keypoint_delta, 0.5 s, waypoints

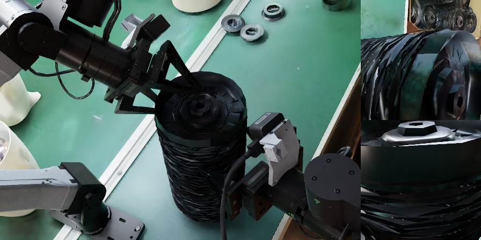R -39 513 315, -70 10 70, 71 15 69, 98. L -111 453 387, 70 70 -11, 65 -70 -29, 98. Camera 706, -18 78 59, 98 22 0

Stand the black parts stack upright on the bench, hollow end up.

R482501477501513502503475504 L491501471493473461533484479
